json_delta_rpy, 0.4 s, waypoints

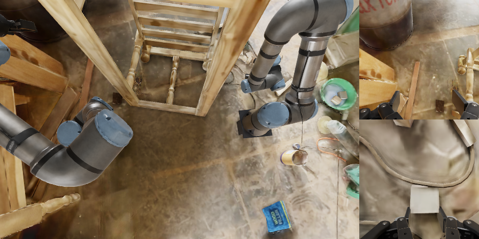R 307 -552 23, 0 0 -100, -24 -97 0, 48. L 378 522 605, 48 -1 -88, 0 -100 2, 88. Camera -151 -25 1229, 20 -1 -98, -10 -100 -1

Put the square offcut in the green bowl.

{"right": {"position": {"x": -19.9, "y": 0.7, "z": 63.0}, "rotation": {"roll": 0.0, "pitch": 0.1, "yaw": 0.3}, "grip": 0.10}}
